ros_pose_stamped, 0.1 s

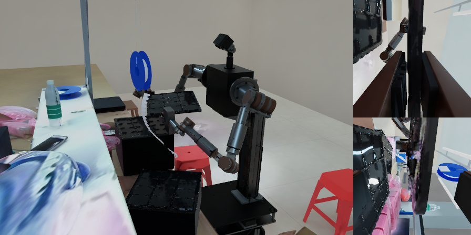R 384 -373 1148, 2 100 0, -2 0 100, 71. L 396 8 1133, -1 -100 2, 8 2 100, 10. Camera 950 1734 1774, -32 -88 -34, -94 35 0
right_pose: {position: {x: 0.3839, y: -0.3726, z: 1.1484}, orientation: {x: 0.003, y: 0.707, z: 0.707, w: 0.014}}
right_gripper: {position: 0.0711}
left_pose: {position: {x: 0.3962, y: 0.0084, z: 1.1330}, orientation: {x: 0.698, y: 0.024, z: -0.033, w: 0.715}}
left_gripper: {position: 0.0097}

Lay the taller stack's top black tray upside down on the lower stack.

right_pose: {position: {x: 0.3839, y: -0.3725, z: 1.1483}, orientation: {x: 0.004, y: 0.707, z: 0.707, w: 0.014}}
right_gripper: {position: 0.0720}
left_pose: {position: {x: 0.4002, y: 0.0425, z: 1.1158}, orientation: {x: 0.679, y: 0.073, z: -0.057, w: 0.728}}
left_gripper: {position: 0.0000}
